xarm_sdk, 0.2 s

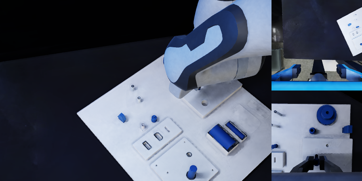R 563 -243 60, -2 0 -100, 47 -89 -1, 12. L 321 258 307, -4 0 -100, 0 -100 0, 78. Camera 128 27 750, 54 -13 -83, -23 -97 0
right.set_servo_cartesian([563.2, -242.6, 60.2, -179.6, 0.8, 27.7])
right.set_gripper_position(127)
left.set_servo_cartesian([320.7, 257.6, 307.0, 179.8, 2.3, -0.2])
left.set_gripper_position(850)

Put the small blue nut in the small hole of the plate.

right.set_servo_cartesian([522.3, -225.1, 71.5, -179.8, 0.6, 26.9])
right.set_gripper_position(0)
